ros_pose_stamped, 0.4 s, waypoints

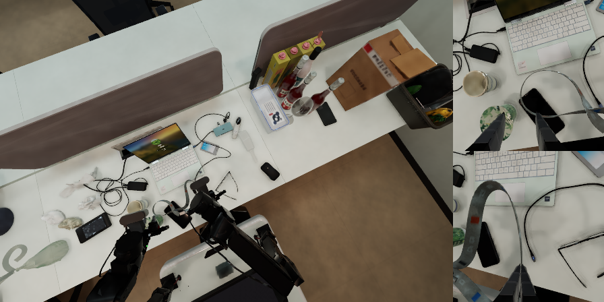R 371 -111 220, 36 29 -89, 3 -95 -30, 0. L 382 119 263, 49 2 -87, -21 -97 -15, 31. Camera 414 -252 847, 15 -7 -99, -43 -90 0
right_pose: {position: {x: 0.3709, y: -0.1114, z: 0.2204}, orientation: {x: -0.971, y: 0.011, z: -0.183, w: 0.151}}
right_gripper: {position: 0.0003}
left_pose: {position: {x: 0.3819, y: 0.1189, z: 0.2628}, orientation: {x: -0.959, y: 0.120, z: -0.252, w: 0.044}}
left_gripper: {position: 0.0310}

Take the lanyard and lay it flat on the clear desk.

right_pose: {position: {x: 0.3706, y: -0.1128, z: 0.2177}, orientation: {x: -0.973, y: 0.015, z: -0.180, w: 0.145}}
right_gripper: {position: 0.0000}
left_pose: {position: {x: 0.3800, y: 0.1209, z: 0.2649}, orientation: {x: -0.959, y: 0.121, z: -0.253, w: 0.045}}
left_gripper: {position: 0.0304}
